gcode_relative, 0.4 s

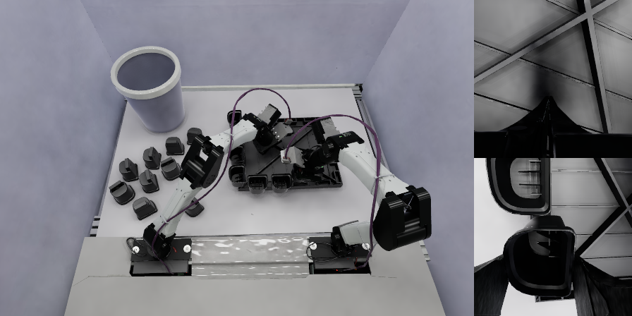R 240 -195 122, 8 46 -88, 99 2 10, 60. L 390 -78 20, 16 -40 -90, -92 -40 1, 0. Camera -169 45 960, 49 0 -87, -2 -100 -1

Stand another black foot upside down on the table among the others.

T1 G91 G1 X-0.1 Y-0.3 Z-0.1 A-0.1 B-0.2 C0.0 S19.2
